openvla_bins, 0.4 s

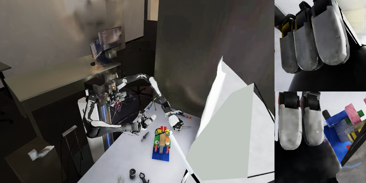R 125 210 1293, 95 -24 19, 10 -36 -93, 89, tips 28 132 76, 31 16 84, 22 77 10, 38 76 -3, 52 74 -17. L 397 333 1498, 30 80 52, 8 52 -85, 16, tips 33 -89 73, 34 -47 74, 21 -71 12, 35 -70 -1, 51 -70 -13. Camera 1092, 0 -85 -53

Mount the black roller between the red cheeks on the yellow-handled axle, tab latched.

128 128 128 128 128 128 252 128 128 128 128 128 128 128 128 128 128 128 128 128 128 128 107 106 134 128 172 155 0 128 128 128 128 128 128 128 128 128 128 128 128 128 128 128
